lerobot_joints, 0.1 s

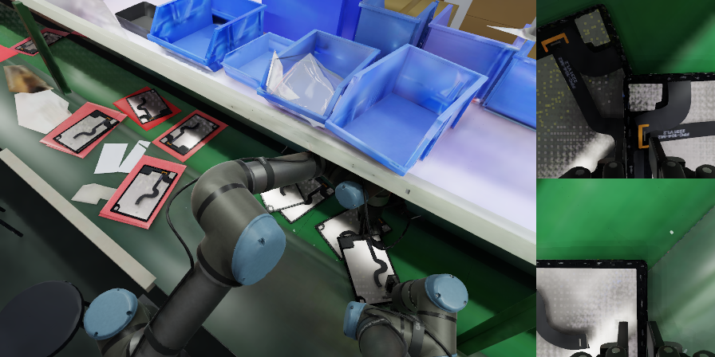R joints -69 -104 -129 -25 97 67, 496 -230 25, 16 16 -97, -70 -68 -23, 18. L joints -107 -135 -68 -72 82 29, 653 -73 29, -13 -13 -98, -70 -69 18, 22. Camera 51 -115 975, 50 37 -78, 59 -80 0
{"right_j1.pos": -69.3, "right_j2.pos": -103.9, "right_j3.pos": -129.3, "right_j4.pos": -24.6, "right_j5.pos": 96.7, "right_j6.pos": 67.1, "right_grip.pos": 21, "left_j1.pos": -106.9, "left_j2.pos": -135.3, "left_j3.pos": -68.3, "left_j4.pos": -72.1, "left_j5.pos": 82.3, "left_j6.pos": 28.9, "left_grip.pos": 25}

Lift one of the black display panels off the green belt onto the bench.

{"right_j1.pos": -68.0, "right_j2.pos": -102.0, "right_j3.pos": -131.6, "right_j4.pos": -23.1, "right_j5.pos": 96.2, "right_j6.pos": 70.1, "right_grip.pos": 20, "left_j1.pos": -107.8, "left_j2.pos": -134.3, "left_j3.pos": -70.1, "left_j4.pos": -71.5, "left_j5.pos": 82.4, "left_j6.pos": 30.2, "left_grip.pos": 25}
